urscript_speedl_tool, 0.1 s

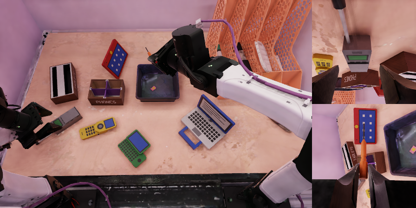R -4 485 432, -42 48 77, 62 77 -15, 13. L -371 647 278, 19 97 17, -65 0 76, 71. Camera 701, 0 88 48, 100 0 0

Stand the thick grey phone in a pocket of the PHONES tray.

speedl(in_tool([0.000, 0.000, 0.000, 0.00, 0.00, 0.00]), a=5) # right
rq_move(255) # right
speedl(in_tool([0.009, -0.005, 0.046, 0.06, -0.01, -0.01]), a=5) # left
rq_move(46) # left
